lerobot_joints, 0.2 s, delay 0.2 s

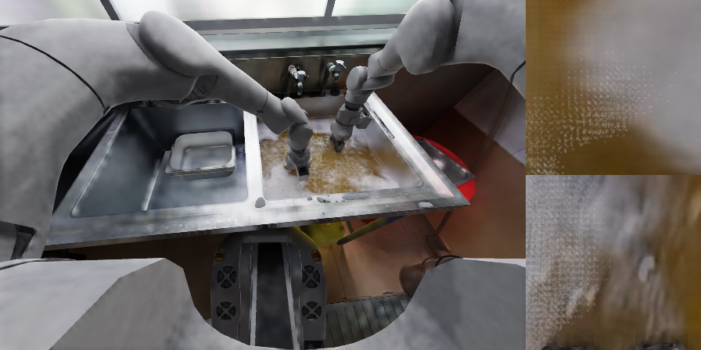R joints 52 3 157 -58 -79 -22 -51, 563 -310 -148, -8 -1 -100, -99 -10 8, 38. L joints -42 -4 131 -76 -4 -4 -39, 459 -145 -196, 11 -19 -98, -9 98 -20, 39. Base. Head 0 57. Camera 44 25 449, 55 0 -84, 0 -100 0
{"right_j1.pos": 52.5, "right_j2.pos": 3.3, "right_j3.pos": 156.6, "right_j4.pos": -58.2, "right_j5.pos": -78.5, "right_j6.pos": -21.8, "right_j7.pos": -50.6, "right_grip.pos": 32, "left_j1.pos": -41.8, "left_j2.pos": -3.7, "left_j3.pos": 130.7, "left_j4.pos": -76.2, "left_j5.pos": -3.7, "left_j6.pos": -3.9, "left_j7.pos": -38.7, "left_grip.pos": 33, "forward.pos": 0.0, "left.pos": 0.0, "turn_left.pos": 0.0, "pan.pos": 0.0, "tilt.pos": 57.3}

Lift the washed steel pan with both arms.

{"right_j1.pos": 49.9, "right_j2.pos": 2.8, "right_j3.pos": 156.6, "right_j4.pos": -55.4, "right_j5.pos": -78.1, "right_j6.pos": -21.3, "right_j7.pos": -50.6, "right_grip.pos": 33, "left_j1.pos": -41.8, "left_j2.pos": -3.7, "left_j3.pos": 130.7, "left_j4.pos": -76.2, "left_j5.pos": -3.7, "left_j6.pos": -3.9, "left_j7.pos": -38.7, "left_grip.pos": 34, "forward.pos": 0.0, "left.pos": 0.0, "turn_left.pos": 0.0, "pan.pos": 0.0, "tilt.pos": 57.2}
